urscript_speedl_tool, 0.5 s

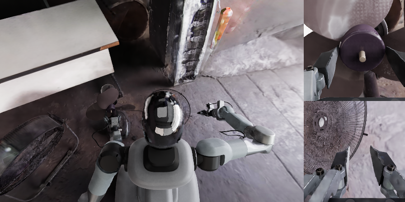R 407 1379 672, -40 83 38, 89 45 -4, 28. L -284 1146 585, -26 6 96, 94 26 24, 65. Camera 1591, 0 87 50, 100 0 0

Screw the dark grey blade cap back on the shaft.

speedl(in_tool([0.000, 0.000, 0.000, 0.00, 0.00, 0.00]), a=5) # right
rq_move(177) # right
speedl(in_tool([-0.002, 0.000, 0.000, 0.00, 0.00, 0.00]), a=5) # left
rq_move(45) # left
